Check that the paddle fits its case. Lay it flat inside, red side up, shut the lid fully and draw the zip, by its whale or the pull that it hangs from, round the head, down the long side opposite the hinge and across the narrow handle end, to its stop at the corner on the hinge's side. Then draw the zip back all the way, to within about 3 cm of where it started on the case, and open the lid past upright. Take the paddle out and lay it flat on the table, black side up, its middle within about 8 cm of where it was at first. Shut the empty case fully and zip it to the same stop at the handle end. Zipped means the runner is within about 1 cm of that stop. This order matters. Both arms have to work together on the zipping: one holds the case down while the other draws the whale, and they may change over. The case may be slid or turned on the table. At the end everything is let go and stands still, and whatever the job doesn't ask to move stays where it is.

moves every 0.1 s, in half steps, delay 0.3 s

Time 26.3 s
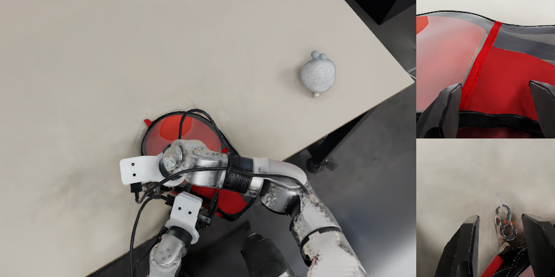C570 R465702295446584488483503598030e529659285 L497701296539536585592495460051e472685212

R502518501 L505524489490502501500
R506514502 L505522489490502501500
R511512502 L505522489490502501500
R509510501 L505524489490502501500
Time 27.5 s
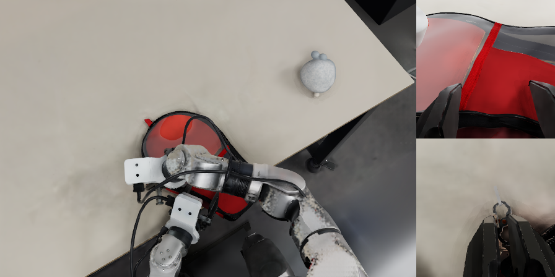C570 R465708296445583493488501599008e529662283 L497701296539535585591495460051e472685211

R500502496 L504524491489502502500
L504524491490502501500
L504524491490502501500
L504524491490502501500
L504524491490502501500
L504524491490502501500
L504524491489502502500
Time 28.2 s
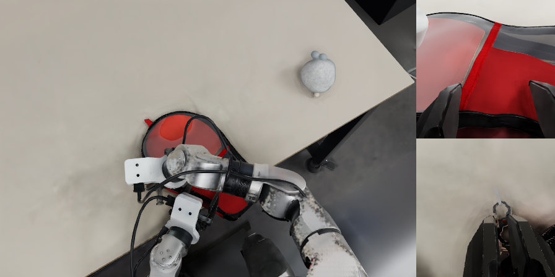C570 R465708296445583492487501599008e529662283 L497701296539535585591495460051e472685211

L505524489489502502500
L505524489489502502500
L504524491489502502500
L502524489489502502500
R497494498498500499509 L502524489489502502500
R493486500 L504524491489502502500
R493480500 L504524491489502502500
R490474501 L502526489489502502500
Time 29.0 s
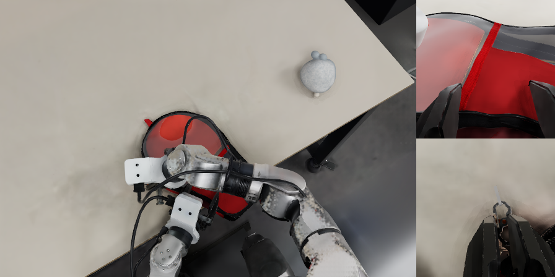C570 R465708296445583492487501599008e529662283 L498701296539535585591495460051e472685211

R490468501 L502524489489500502500
R489464502501498506500 L499524490489500502500
R488462504503498507500 L497526491489500502500
R488464507505500508500 L497526491489500502500
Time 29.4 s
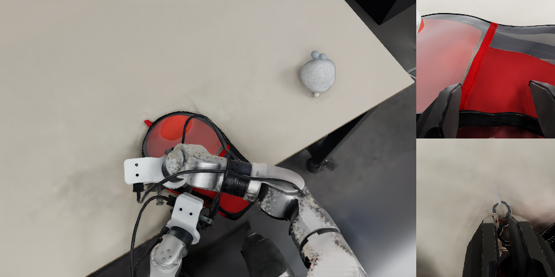C570 R466708296448585491488503599008e528662283 L498701296541534585591495458051e472685211

R488468507505500508500 L498526492489500502500
R487472509505500508500 L498526492489498502500
R487476509505500508500 L498524492489498502500
R486478510505500508500 L498524492489498502500
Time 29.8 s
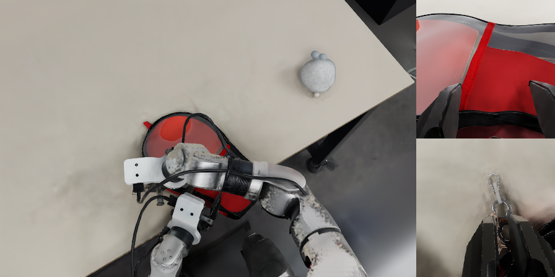C570 R467706295448585490488504599009e529661284 L499701295542534584590495458051e472685211

R486478510505500508500 L498524492489500502500
R486480510505500508500 L497526491489500502500
R486482510503500507500 L497526491489500502500
R488484507504500505500 L498524492489500502500
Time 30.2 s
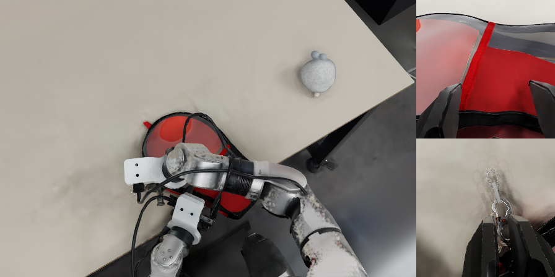C570 R467705295448585490488504599008e529661284 L499701295541535584591494458051e472685211

R490488505 L497524491489500502500
R494494501 L497524491489500502500
R496496500 L498524492489500502500
R497498498 L497526491489498502500
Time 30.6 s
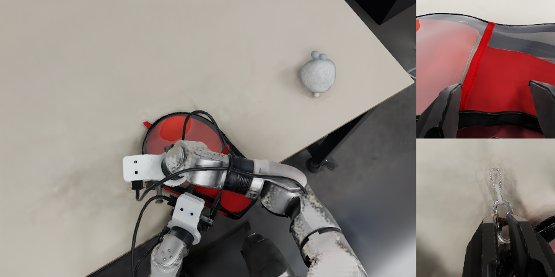C570 R466703296447584491488503599008e529660284 L499701296541535584590495458051e472685211

L497526491489498502500
L498524492489500502500
L497526491489500502500
R498500499500500500490 L498526492489500502500
R500502500 L498524492489500502500
R491500511499502509493 L498524492489498502500
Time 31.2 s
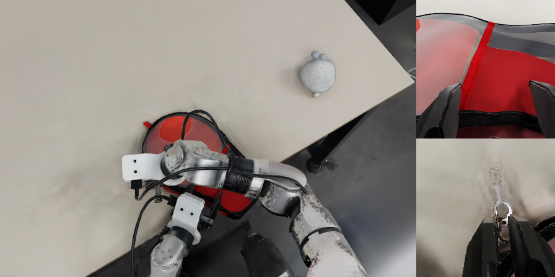C570 R466703296446584492488502599008e529660284 L499701295541535584590495458051e472685211

R481498519497504515493 L497524491489498502500
R475494531498514529493 L498524492489500502500
R476492541498524539493 L498526492489500502500
R472488551500538548493 L499526490489500502500
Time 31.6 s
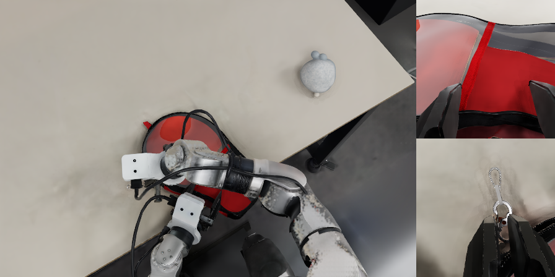C570 R465702297444583492489502599007e529661284 L499701296541535584591495458051e472685211

R474488559500548548493 L498524492490500501500
R478488571506556547493 L498524492492500502500
R484488577509560546493 L498524492489500502500
R494492584511564535493 L499524490489500502500
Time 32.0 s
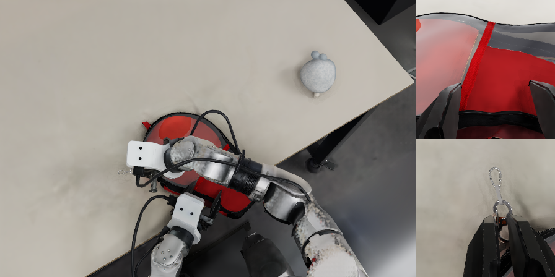C570 R460701304426567502504501600007e531665281 L499701296541535584591495458051e472685212

R500494585512566526493 L499524490489500502500
R511498586512560515493 L499526490489500502500
R521498585512554510493 L499526490489500502500
R529500581509546504493 L500526488489500502500
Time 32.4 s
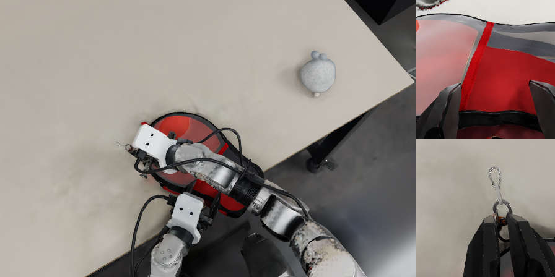C570 R457699316418547533539503592007e531672276 L498701296540535585591495459051e472685212

R537500579508540503493 L500526488489500502500
R547502571507528500493 L500526488489500502500
R553502565507518500493 L499526490489500502500
R560502555506510499493 L499526490489500502500
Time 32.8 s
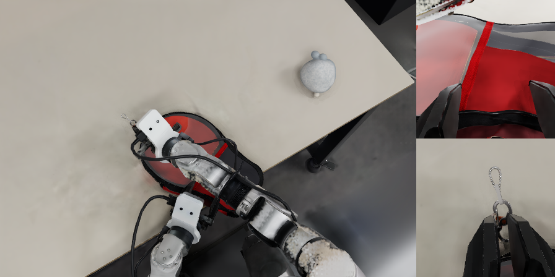C570 R459699329429539559565504575007e526671274 L498701296540535585591495459051e472685212

R566502549506506499493 L499526490489500502500
R570502535501498503493 L500524488489502502500
R578502531498494506493 L500524488490500501500
R581500519497490508493 L500526488490500501500
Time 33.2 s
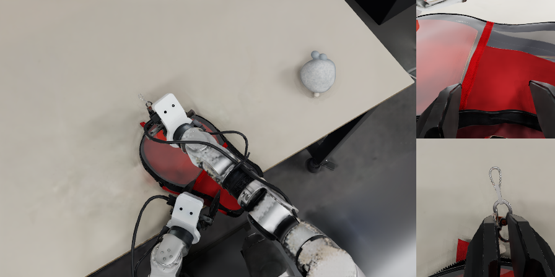C570 R466699339435537567573504568007e526669276 L498701296540535585591495459051e472685212

R576502504496488507493 L500526488489500502500
R568500498497490505493 L500526488489502502500
R552502493497490505493 L500526488489502502500
R530506493497494501493 L500502496492502502517
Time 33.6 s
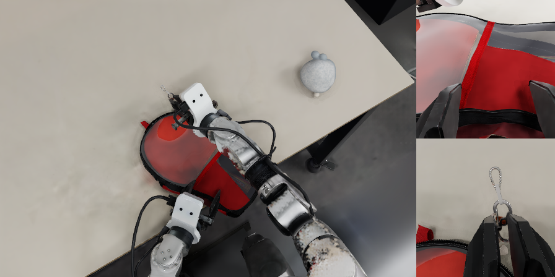C570 R480699344431534564570510571007e535671278 L498701296540534585591495459051e472685211

R519508496 L502478504497502501517
R509510497 L500480538483508508511
R509512497 L497482572472514513500
R511514498 L500488588464520515500
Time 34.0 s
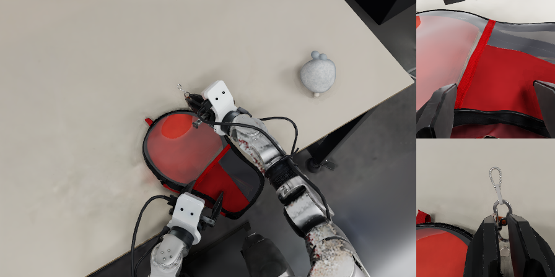C570 R487698344427531561567513573007e542672277 L499701295542536584590495457062e472685213

R511514498 L503494585460522515500
R507512497 L500516555470514509500
R505508496 L499528528483508504500
R502506497 L501534503
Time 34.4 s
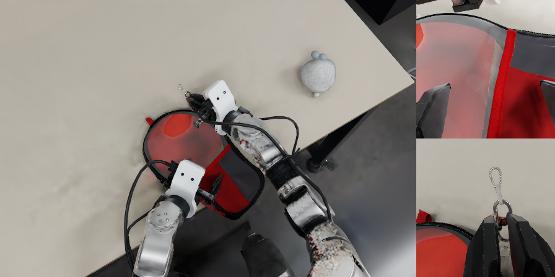C570 R487698344427531560566513574007e542672277 L497699307543554572587497451068e469679229

L498534496
L498528492
L497524491
L496522488492500502500
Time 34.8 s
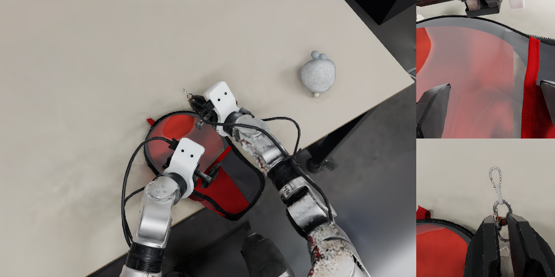C570 R488699344427533560567513573007e543672277 L497702312545561565585494447068e469672238

L498522489492500502500
L499522487492500502500
L498522489489498502500
L498522489489498502500
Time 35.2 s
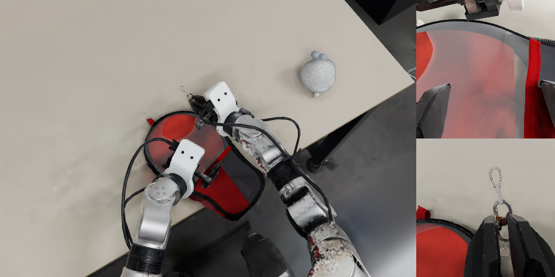C570 R488699344428533560567512573007e543672277 L497703313546558567584495446068e469673238

L496524488489498502500
L496522488489498502500
L496522488489498502500
L496522488489498502500
L496522488489500502500
L496522488489500502500
R515500495501498503493 L493524488489498502500
R531500492500496504493 L489528491491498503500
R549498479497490508493 L491526492491500503500
R556498472495488508493 L492526490489498502500
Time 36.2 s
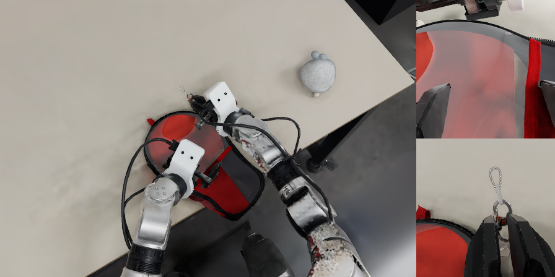C570 R489699344427533560567512573007e544672277 L497703313546557568584495446068e469673238

R556498460495486511493 L493526488488498504500
R552498455495486511493 L493526488488498504500
R545496448501484510493 L493526488488498504500
R542498442502484508493 L491526487488498504500
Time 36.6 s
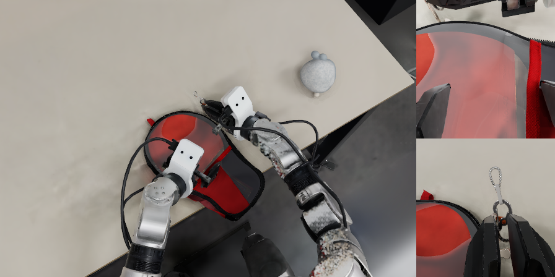C570 R497699340423530556562515577007e551674274 L497703313547557568584495445068e469673238

R538496437503484509493 L491526487488498504500
R535498434502484508493 L493526488489498502500
R533496433503482509493 L493526488489498502500
R533496433502482508493 L493526488489498502500
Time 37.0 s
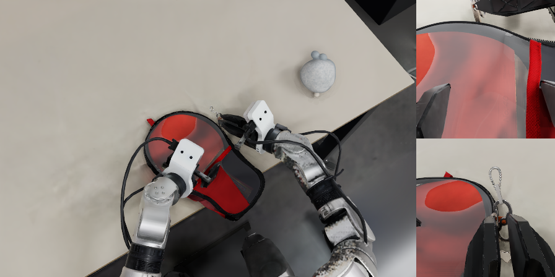C570 R504699332417526550555518582007e559675268 L497703313547557567584495445068e469672238

R538496434505480508493 L493526488488496504500
R540496433507478504493 L494526487488496504500
R546496439512476503493 L493526486488496504500
R555496445517474499493 L493526486488498504500
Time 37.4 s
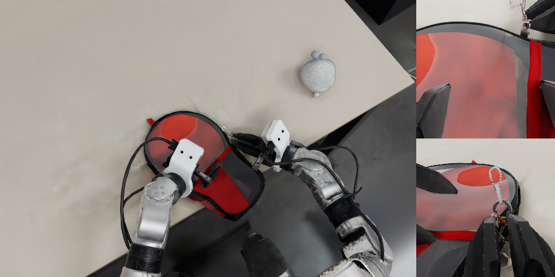C570 R511699319411521541545519587007e567675259 L497703314548556568584495445068e469672238

R559494450520476499493 L494526487488498504500
R561496453522478495493 L493526488488498504500
R551494461519482496493 L493526488488498504500
R540494467518486497493 L491526487488498504500
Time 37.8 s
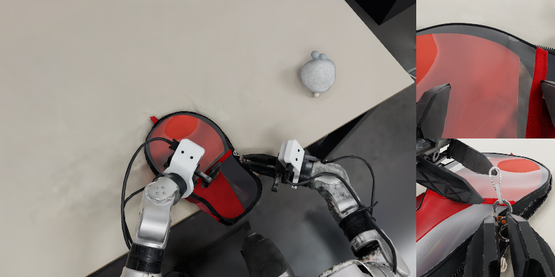C570 R517698307405516526528515595007e572674253 L498703313548556567583495445068e469673238

R528496482511494498493 L491526487488498504500
R518496497508500498493 L491526487488498504500
R515496507504504498493 L491526487488498504500
R513496509503506499493 L491526487488498504500
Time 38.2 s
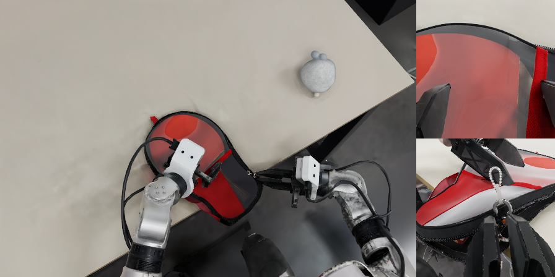C570 R523698299402515515516506599007e574673250 L498703314548556567583495445068e469672238

R513496509503506499493 L491526487488498504500
R512496510503506499493 L491526487488496504500
R511496509503506499493 L491526487488496504500
R509498508 L491528487488496504500
R507498507 L490528486488498504500
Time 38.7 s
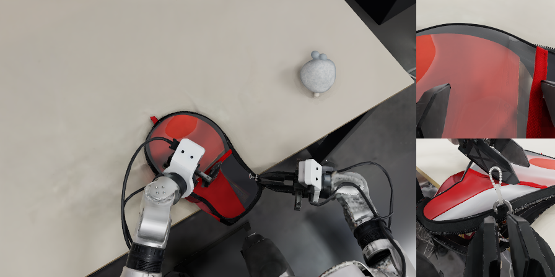C570 R524698298402514513514504599007e575673250 L498702314548556567583495445068e469672238

R504500505 L490528486488498504500
R502500504 L490528486488498504500
L487528487488496504500
L487528487488496504500
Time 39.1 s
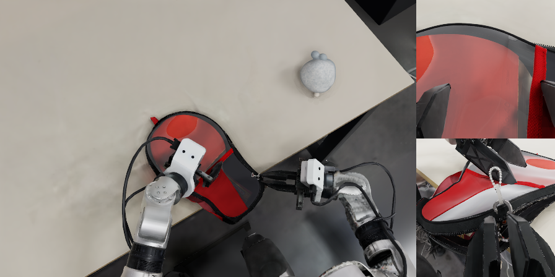C570 R525698298402515515516504599007e575672250 L498702314548556567583495445068e469672238

L487528487488496504500
R504500486503498499493 L487528487488496504500
R509500470504494500493 L487528487488496504500
R507498448516486498493 L487528487488496504500
R499500435525478497493 L487528487488496504500
R486500429533474497493 L487528487488496504500
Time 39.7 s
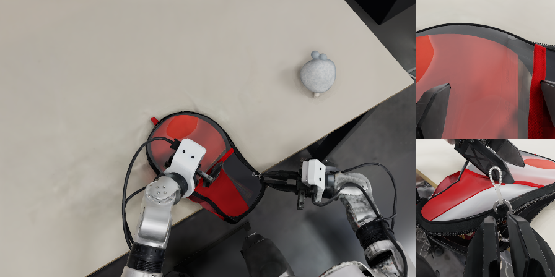C570 R526698298402515516516502599007e575672249 L498702314548556567583495445068e469672238

R477502428534472498493 L486528489488496504500
R469504430534474496493 L484528488490496505500
R462506430534474496493 L484530488488494507500
R455506433533476493493 L484530488488494507500
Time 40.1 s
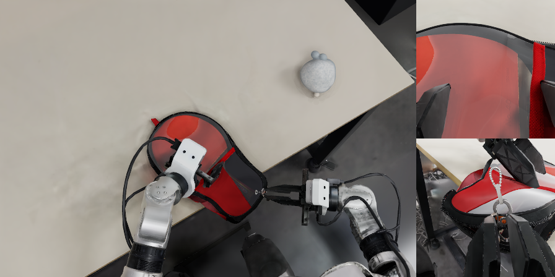C570 R526697289401514509507488599007e576672244 L499702313549556567583494444068e469672238

R453508436531480492493 L483530489487494506500
R447508442530484491493 L483528489487496506500
R443508449528486490493 L484528488487496506500
R437506464523492486493 L486528489488496504500
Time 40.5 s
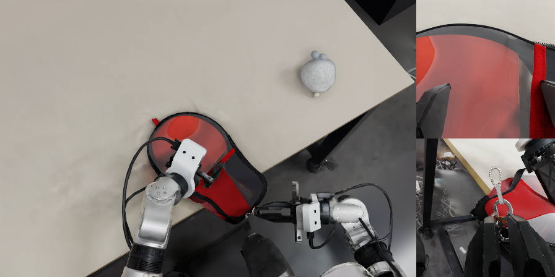C570 R521697280401516500495468595007e574674240 L499702313549556567583494444068e469673238

R434506477518498483493 L489528488488496504500
R435504489514504483493 L491528487488496504500
R439500499512506484493 L495526485488498504500
R460498503507506493493 L498526484487500501500
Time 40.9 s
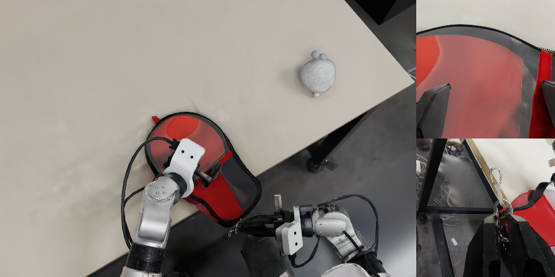C570 R512699273403525498486454588007e572675236 L497702314547556568584495445068e469672238

R475496503503506499493 L499526483487500501500
R484494502 L499526483487500501500
R486494503 L499526483487502501500
R487494501 L499528483487502501500
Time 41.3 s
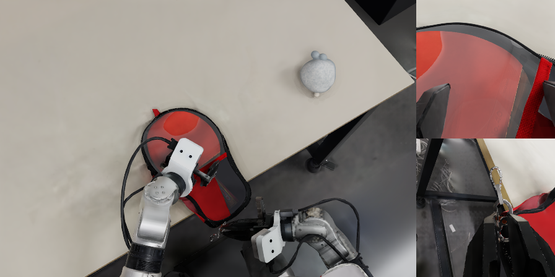C570 R505700272406534500482450584007e569677233 L496703314546556569585496447069e469672238

R487494501 L499528483487500501500
R490496501 L501526484487500501500
R493496500 L501526484487500501500
R496496500 L499528483487500501500
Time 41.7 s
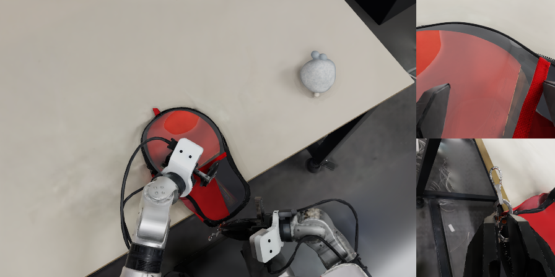C570 R504700273406534501483450585007e568677233 L496703314546556569584496447069e469672238

R496496500 L499526483487500501500
R498496499 L499526483487500501500
L499528483487500501500
L499528483487500501500
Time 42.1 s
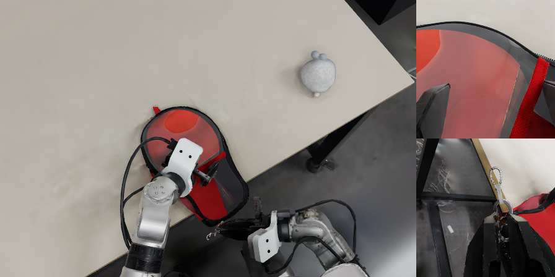C570 R504700273406534502484450585007e568677233 L496703314546556569584496447069e469672238

L499528483487500501500
R498494496486496517493 L498528484487500501500
R495490492472492532493 L500530486487500501500
R486492489479492525493 L498530484487500501500
R478498486496492509493 L495532485486500503500
R468500487509496497493 L495532485486500503500
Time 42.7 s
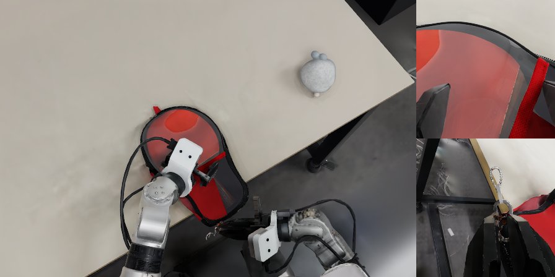C570 R503699273405532501485451586007e568677233 L496702314546556569585496447069e469672238

R462504490512498489493 L496532483485500505500
R463504498510500485493 L496532483485498505500
R465504503510502485493 L495532482485498505500
R470504507509502487493 L495532482485498505500
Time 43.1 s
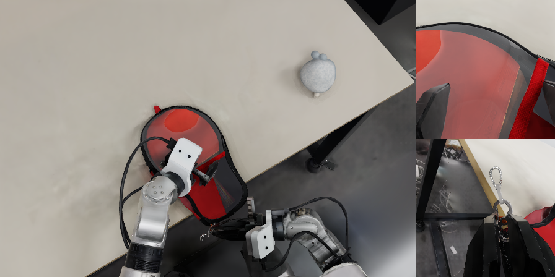C570 R499699272403523498487454588007e566679235 L496702315547555569584496446069e469672238

R472504506508504488493 L496532483486500503500
R484506502505500492493 L496532483484500502500
R493504500 L497532482484500502500
L497532482486498503500
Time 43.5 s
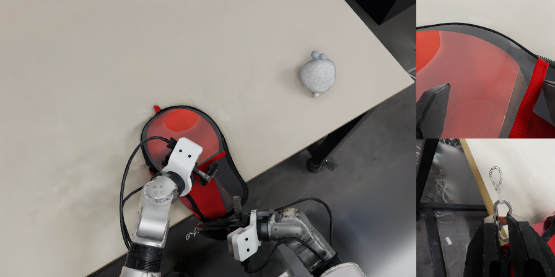C570 R493699273405530501485451586007e563681235 L496702315546555569584496446069e469672238

L497532482486498503500
L497532482486500503500
L496532481483500504500
L497532482483500504500
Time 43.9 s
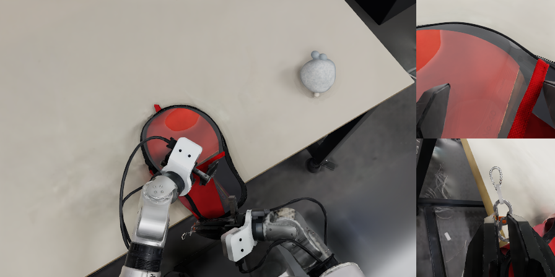C570 R492699273405533501484450585007e561681235 L496702315546555569584496446069e469672238

L497532482484500502500
L497532482486500503500
L497532482486500503500
L497532482486500503500
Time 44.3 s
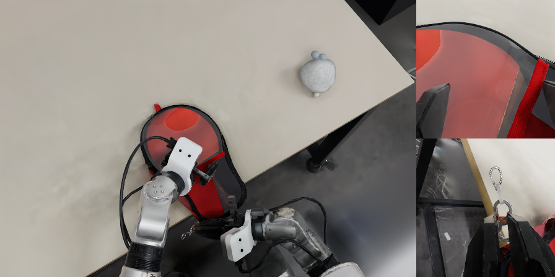C570 R492699273406533501483450585007e562681235 L496702315546556569584496446069e469672238

L497530482486500503500
L497532482486500503500
R510498495494498506493 L499530483484500502500
R523498491490496512493 L499528483484500502500
R537496490486494517493 L497528482486500503500
R545496489485492519493 L496530483486498503500
R549496494482496517493 L496528483486498503500
R549498501478500512493 L494530484486498503500
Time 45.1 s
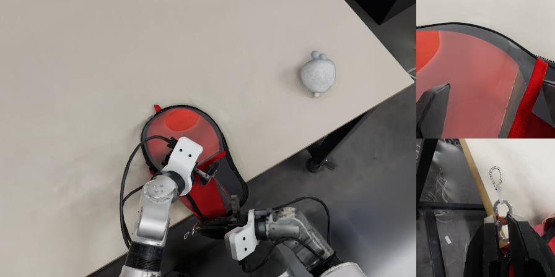C570 R493699273404529500485451586007e563680236 L497702315547556568584496446069e469672238

R548498510473504509493 L491530485486498503500
R550500518472508506493 L491530485486498503500
R549500524471510508493 L488530485487496506500
R550502530471512508493 L485532486487496506500
